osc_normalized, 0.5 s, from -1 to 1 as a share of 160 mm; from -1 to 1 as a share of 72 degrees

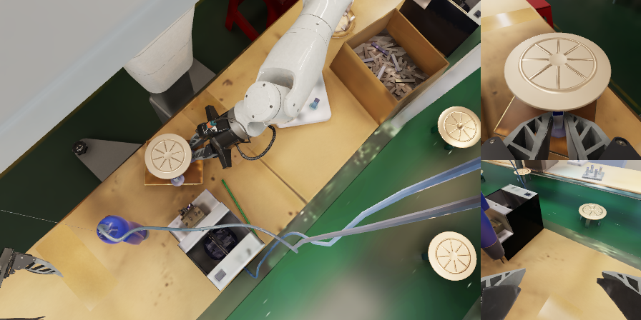R 255 -498 217, 68 43 -60, 52 -85 -2, 79. L 209 -107 72, -36 -64 -67, -87 49 0, 10. Camera 457 -199 968, -17 17 -97, 72 70 0

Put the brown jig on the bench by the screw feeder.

[0.000, 0.000, 0.000, 0.000, 0.000, 0.000, -1.00, 0.003, -0.095, -0.172, -0.001, -0.002, -0.011, 1.00]
